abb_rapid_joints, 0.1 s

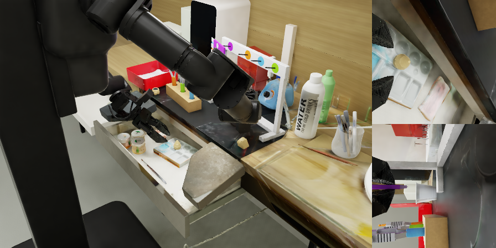R joints -46 -47 83 -66 122 31 -41, 488 -101 113, 30 93 -22, -95 30 0, 7. L joints -23 42 -91 -94 42 1 25, 285 11 -109, 53 -54 -65, -72 -70 0, 47. Camera -380 -1075 737, 49 70 -52, 81 -58 -1
T_ROB_R: MoveAbsJ [-45.5,-46.9,83.1,-66.5,121.5,31.2,-41.1], vmax, fine, tool0;
T_ROB_R: g_MoveTo 7.1;
T_ROB_L: MoveAbsJ [-23.5,41.9,-90.6,-94.0,42.1,0.6,25.2], vmax, fine, tool0;
T_ROB_L: g_MoveTo 47.0;

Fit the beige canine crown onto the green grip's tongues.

T_ROB_R: MoveAbsJ [-46.0,-44.5,82.6,-62.4,120.7,31.4,-43.2], vmax, fine, tool0;
T_ROB_R: g_MoveTo 0.0;
T_ROB_L: g_MoveTo 46.9;
